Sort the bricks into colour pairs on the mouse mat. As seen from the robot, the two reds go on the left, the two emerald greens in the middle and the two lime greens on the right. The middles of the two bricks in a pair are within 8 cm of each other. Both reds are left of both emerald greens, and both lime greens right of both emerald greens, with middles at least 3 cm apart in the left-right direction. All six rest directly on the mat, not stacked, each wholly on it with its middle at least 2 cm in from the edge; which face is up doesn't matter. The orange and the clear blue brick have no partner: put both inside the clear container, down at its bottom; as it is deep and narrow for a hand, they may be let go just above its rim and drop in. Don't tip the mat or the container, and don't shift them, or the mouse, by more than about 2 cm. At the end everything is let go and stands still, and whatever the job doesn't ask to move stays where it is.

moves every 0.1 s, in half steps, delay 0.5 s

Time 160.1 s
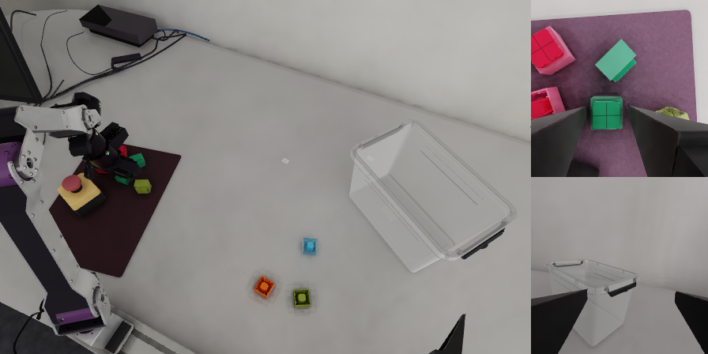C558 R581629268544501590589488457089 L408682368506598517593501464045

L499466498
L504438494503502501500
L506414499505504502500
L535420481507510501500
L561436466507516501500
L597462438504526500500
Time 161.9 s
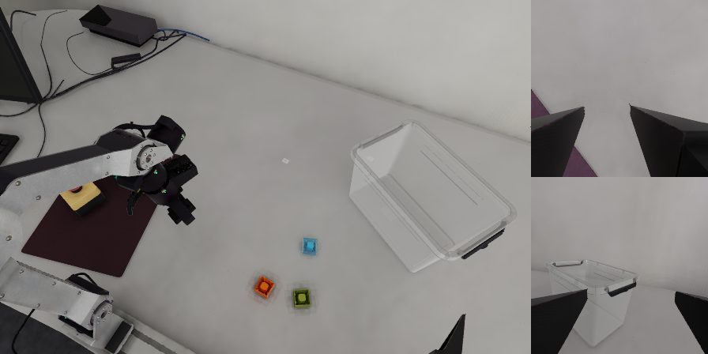C558 R581629268544501590589488457089 L455667333513599510564500424049

L625500415502542499500
L622500417502538499500
L618502418500532500500
L598502432500524500500
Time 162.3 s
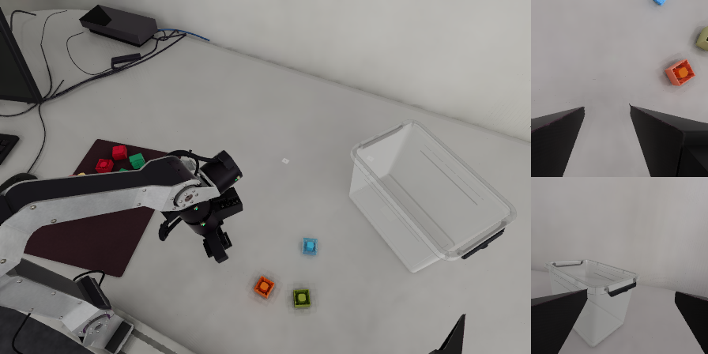C558 R581629268544501590589488457089 L478667317516599507541500409049

L581502443501520502500
L556502460501512502500
L542500473502508499500
L521500488
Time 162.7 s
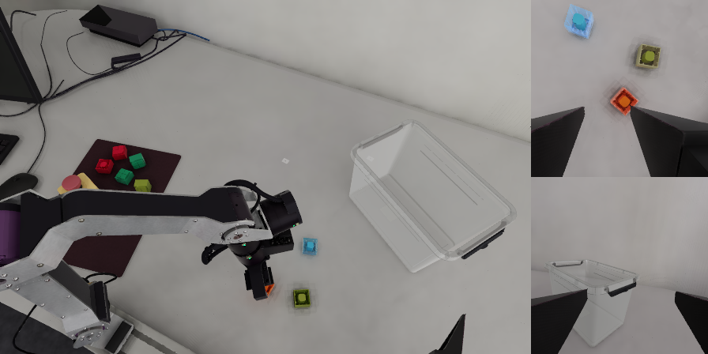C558 R581629268544501590589488457089 L500667301518598503517500402049

L511498495
L504498498
L504498498
L504498498
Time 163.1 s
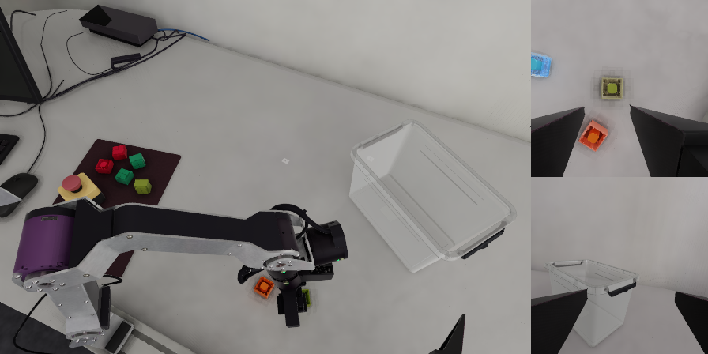C558 R581629268544501590589488457089 L514667291518598501506500400049

L504498498
L502498499
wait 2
L504518500
L507536501
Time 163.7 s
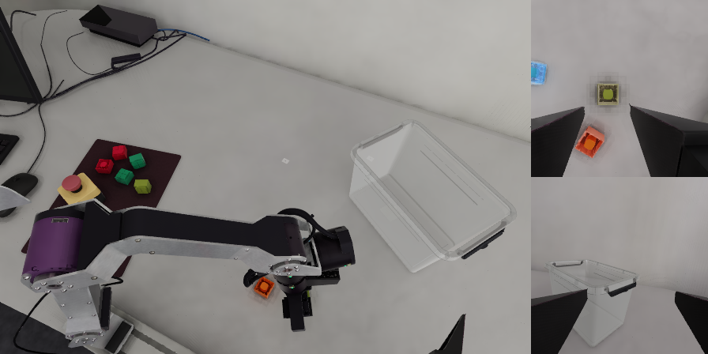C558 R581629268544501590589488457089 L515667291518598501505500400049

L509562500
L504578500
L502570499
L497556499
L497536499
L497524499
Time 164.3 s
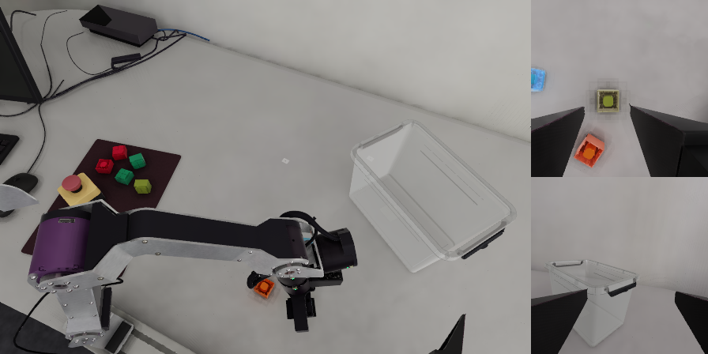C558 R581629268544501590589488457089 L518670291520598502505501400049

L497512499499500503460
L497506499501500502460
L497502499500500500463
L497500499500500500469
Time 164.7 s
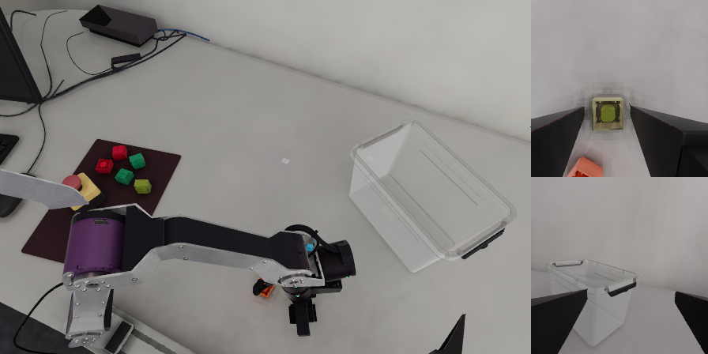C558 R581629268544501590589488457089 L519681291519598501505501400049

L496480500500500500469
L496462500500500500469
L496440500
L501426502
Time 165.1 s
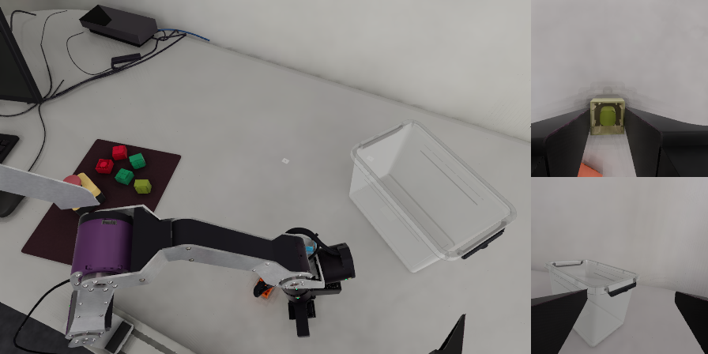C558 R581629268544501590589488457089 L519683291518598502505501400031

L504436503
L504452503
L501474502
L501488502
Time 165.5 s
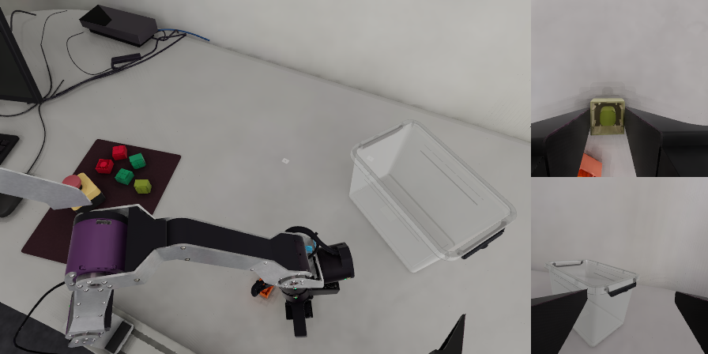C558 R581629268544501590589488457089 L517680291515599501505500400031

L504494503
L501496502
L501496502
hold
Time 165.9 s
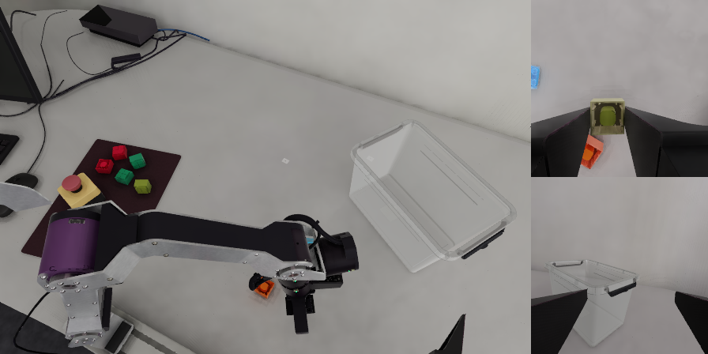C558 R581629268544501590589488457089 L517670291517599501505501400031

hold
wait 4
L486500513498496501490
L472500525500492500490
L447498550500482500490
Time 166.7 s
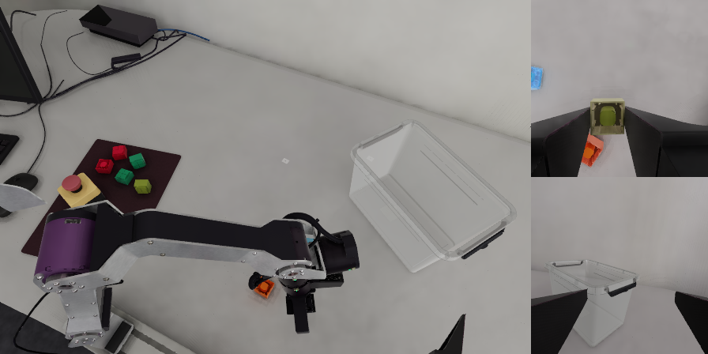C558 R581629268544501590589488457089 L517669291517598502505501400031

L425500565500474500490
L404498586500462500490
L391498595500454500490
L382496601499446498490
L381496604499442498490
L383496603500440500490
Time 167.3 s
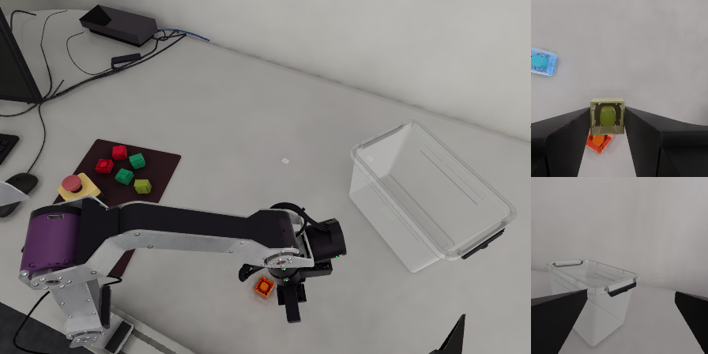C558 R581629268544501590589488457089 L511669296517598503513501401031

L382498601500438500490
L382500600500436500490
L380500600500436500490
L381500602500436500490
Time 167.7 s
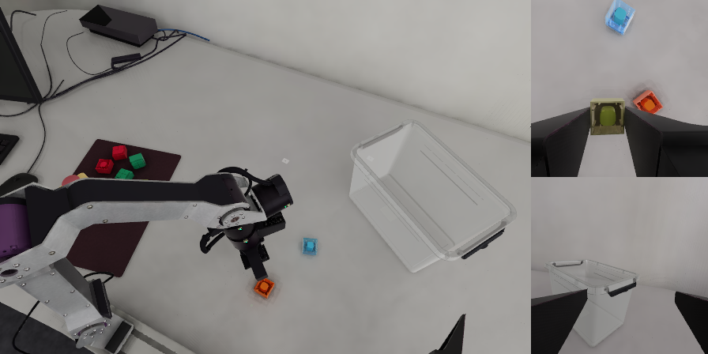C558 R581629268544501590589488457089 L491669314515599507541500409031

L381500602500438500490
L381502602500442500490
L381504602498444501490
L385516598498450501490
